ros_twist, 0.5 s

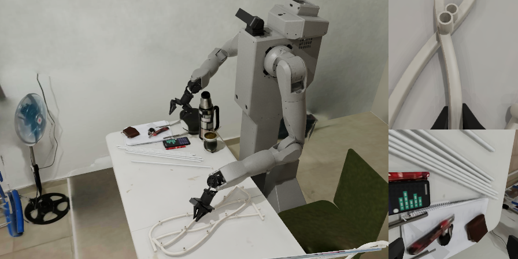R 433 -246 244, 54 1 -84, 84 -1 54, 89. L 545 369 20, 58 26 -77, 41 -91 0, 12. Camera 1002 1540 1421, -29 -77 -56, -93 36 0

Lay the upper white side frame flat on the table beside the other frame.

right_twist: {linear: {x: 0.000, y: 0.000, z: 0.000}, angular: {x: 0.00, y: 0.00, z: 0.00}}
right_gripper: {position: 0.089}
left_twist: {linear: {x: 0.002, y: -0.003, z: 0.063}, angular: {x: 0.00, y: -0.01, z: 0.00}}
left_gripper: {position: 0.000}
